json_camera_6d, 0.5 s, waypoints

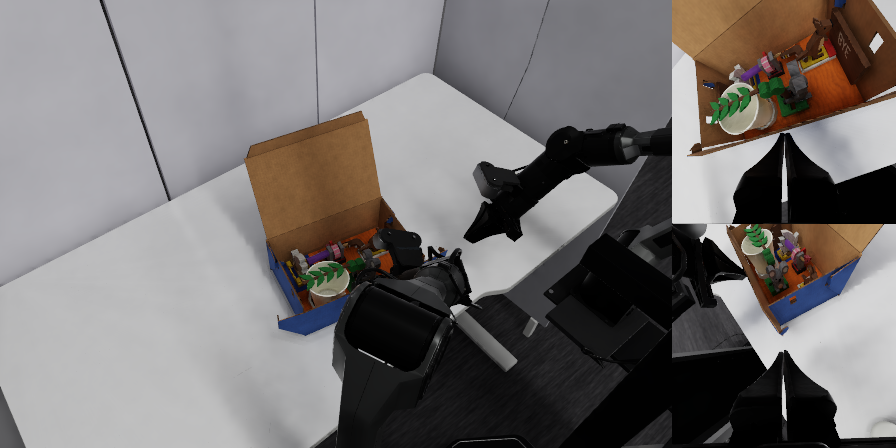R 249 20 985, -61 64 46, -3 -60 80, 0. L 66 123 941, -40 21 89, 92 13 38, 0. Camera 879, 0 -64 -76
{"right": {"position": [0.249, 0.020, 0.985], "rotation": [-0.788, -0.477, -0.389, -0.027, -0.604, 0.797], "gripper": 0.000}, "left": {"position": [0.066, 0.123, 0.941], "rotation": [0.041, -0.969, 0.244, 0.917, 0.133, 0.376], "gripper": 0.000}}

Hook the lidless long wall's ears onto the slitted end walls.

{"right": {"position": [0.249, 0.020, 0.985], "rotation": [-0.789, -0.477, -0.388, -0.027, -0.603, 0.797], "gripper": 0.000}, "left": {"position": [0.061, 0.113, 0.944], "rotation": [0.032, -0.970, 0.240, 0.917, 0.125, 0.379], "gripper": 0.000}}
